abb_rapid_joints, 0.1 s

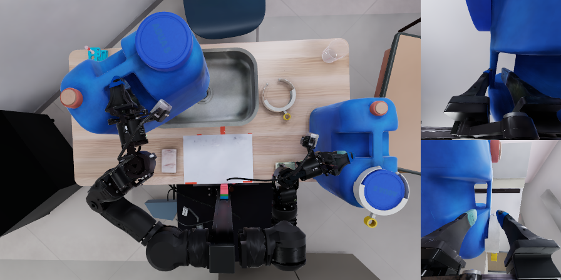R joints 0 12 1 127 -74 35 -81, 230 -366 373, 30 -95 -5, -1 -5 100, 38. L joints -90 -50 51 103 -11 -38 70, 430 229 593, 97 23 -3, -3 -3 -100, 16. Camera 304 0 1214, -2 5 -100, -3 -100 -4
T_ROB_R: MoveAbsJ [0.1,11.6,0.8,127.2,-74.1,34.5,-80.6], vmax, fine, tool0;
T_ROB_R: g_MoveTo 38.5;
T_ROB_L: MoveAbsJ [-90.2,-50.2,51.2,102.6,-11.5,-37.5,70.2], vmax, fine, tool0;
T_ROB_L: g_MoveTo 15.9;

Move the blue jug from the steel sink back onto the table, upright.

T_ROB_R: g_MoveTo 38.3;
T_ROB_L: MoveAbsJ [-90.9,-53.4,51.8,102.5,-11.0,-38.1,74.1], vmax, fine, tool0;
T_ROB_L: g_MoveTo 0.0;
